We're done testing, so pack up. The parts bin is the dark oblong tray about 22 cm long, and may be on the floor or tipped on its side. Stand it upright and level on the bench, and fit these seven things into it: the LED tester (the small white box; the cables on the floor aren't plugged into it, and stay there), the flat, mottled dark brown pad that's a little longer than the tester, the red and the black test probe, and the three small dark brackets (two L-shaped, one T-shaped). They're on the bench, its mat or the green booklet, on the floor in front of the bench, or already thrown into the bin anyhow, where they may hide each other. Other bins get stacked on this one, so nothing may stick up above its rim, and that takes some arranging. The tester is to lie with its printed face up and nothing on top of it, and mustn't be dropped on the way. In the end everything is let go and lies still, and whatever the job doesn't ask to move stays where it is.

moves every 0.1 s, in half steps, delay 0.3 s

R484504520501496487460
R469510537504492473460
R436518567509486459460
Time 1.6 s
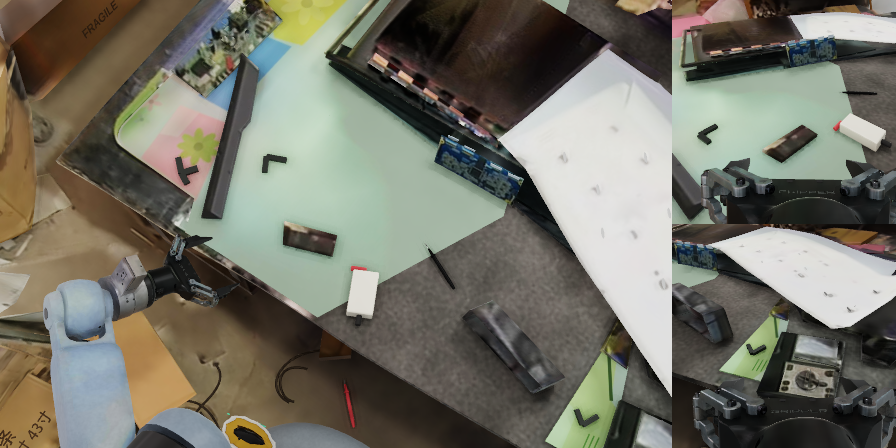C569 R633807219514558580598502482104e542740124 L451806343569558544553502415104e424758222

R420522587509482444460
R405524601512480440468
R408522601513480439481e460512523
R410524600514480441494e480516525
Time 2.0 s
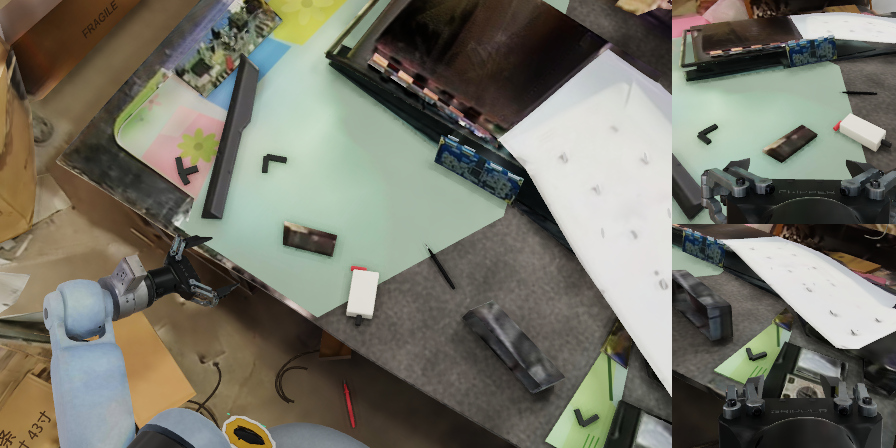C569 R624811231524549584595471490049e534743127 L451806343569558544553502415104e424758222

R407530595513478442500
R409532596513480442500
R415532597512482440500e511538547
R419532597510482441500e548536534
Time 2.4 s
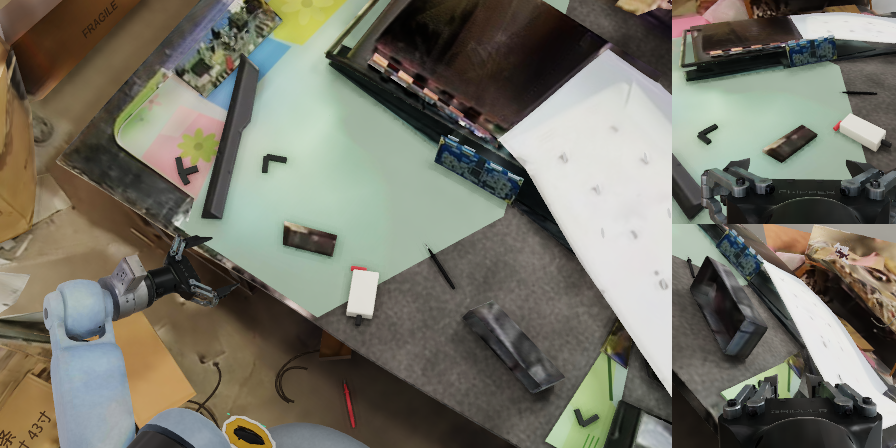C569 R606815251528528592571430499031e526747134 L451806343569558544553502415104e424758222

R418534595509480440500
R438534596509482444500
R459536595510482449500e590546571
R484528575506486461500e590534556
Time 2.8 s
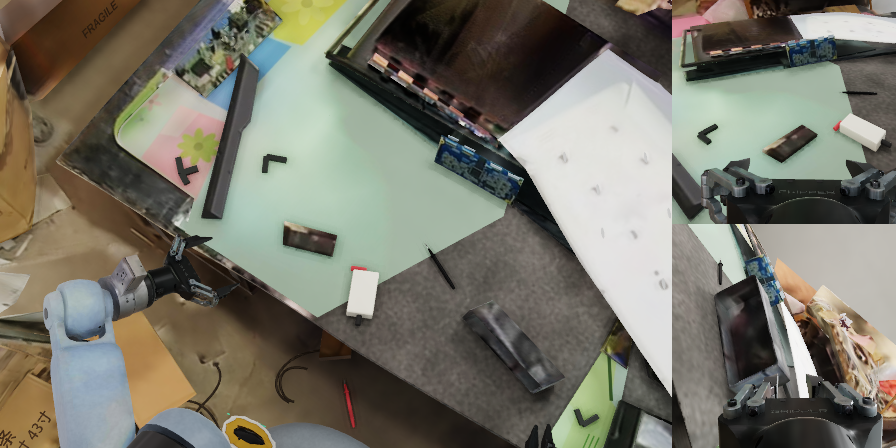C569 R589820272524507597531405499031e530756145 L451806343569558544553502415104e424758222

R494526554502488473500
R497516525501496487500
R500508507
R497506499e507498496
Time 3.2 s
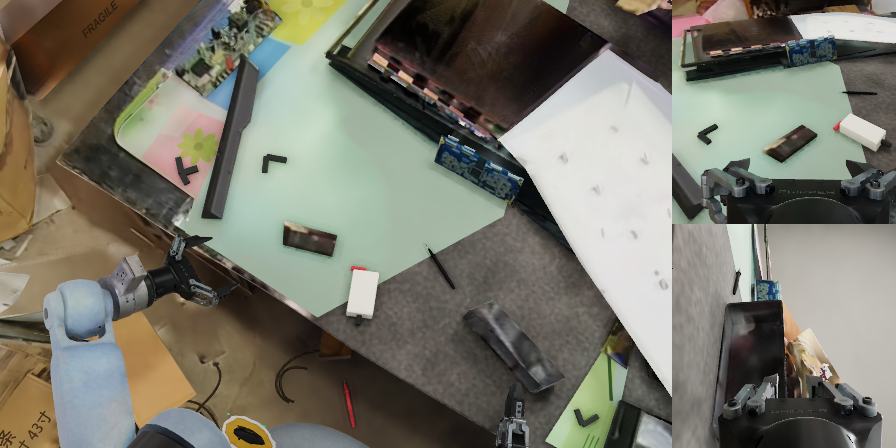C569 R584824287514495599501400495031e542762156 L451806343569558544553502415104e424758222

Re508498495
hold
hold
hold
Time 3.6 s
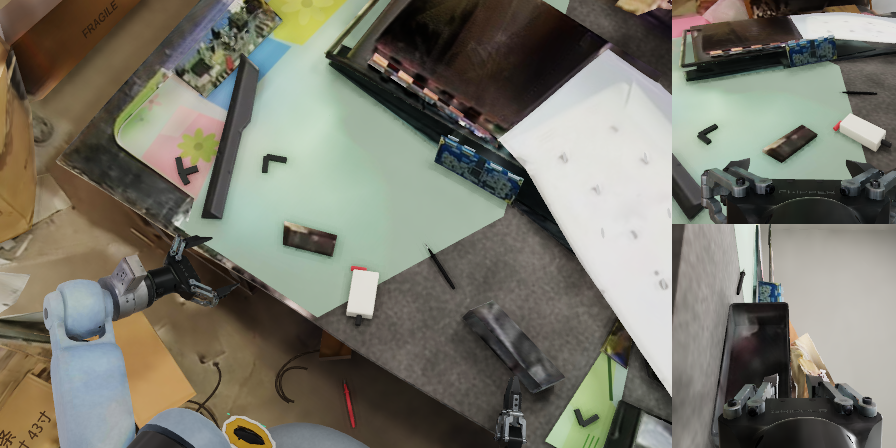C569 R584825288514495599500400495031e545764159 L451806343569558544553502415104e424758222

R507500529498500501492
R509496558498500501492
R511488576503500501494
R508492576e533512548
R506500558e538506533
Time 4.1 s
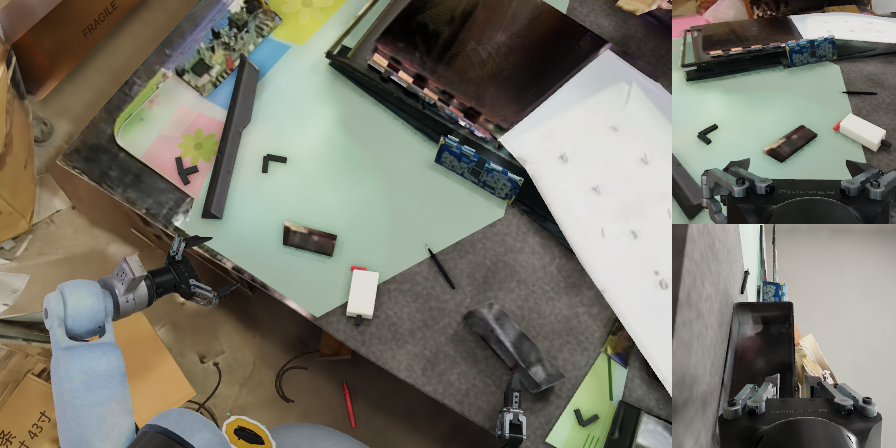C569 R585825294514496599500400496024e547764162 L451806343569558544553502415104e424758222

R501500542
R500504519497500499478
R499502506500502500478
R497498502500500500488e520496494
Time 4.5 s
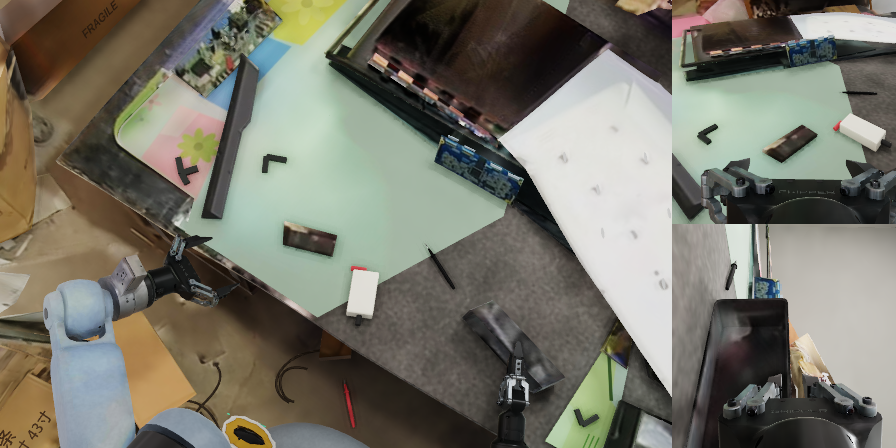C569 R587824306514495599500400495023e551766169 L451806343569558544553502415104e424758222

Re526496493
R497498502
hold
hold
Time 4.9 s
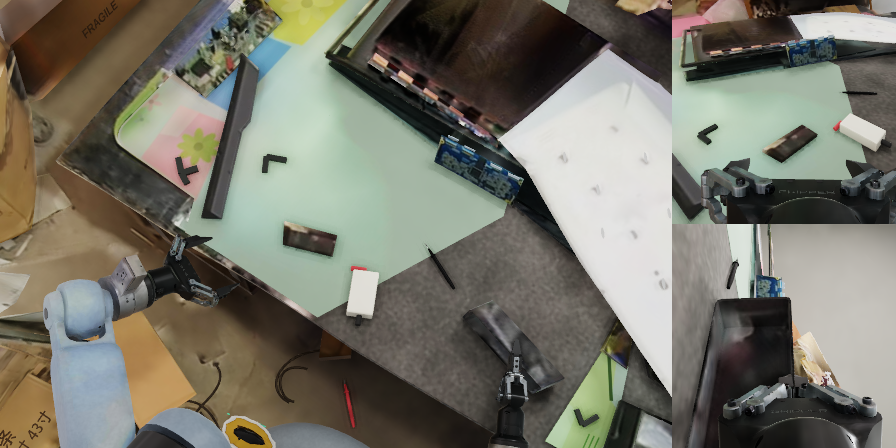C569 R587824307515496599500400496002e553766170 L451806343569558544553502415104e424758222

hold
R489486509492498510499 L504510521496498505460
R480474517483498518499 L506518543493496507460
R471474518472496530499 L517526579488492510460e461498565
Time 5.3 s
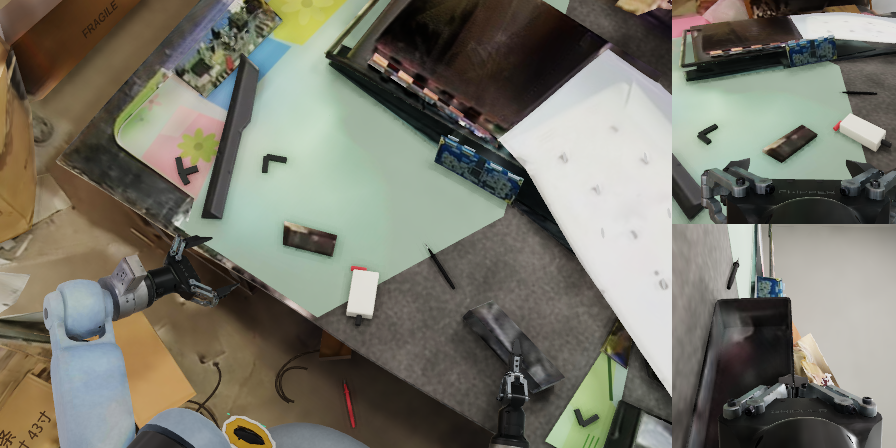C569 R587824307515496599500400496002e554766168 L451806343569558544553502415104e423759224

R472480520462494541499e510486456 L521540600481486515462e461498591
R470486524460492545499e524490478 L527546606477484517474
R465490527458492546499 L530546609478478514487
R464500530457492544499 L528542615477468512500
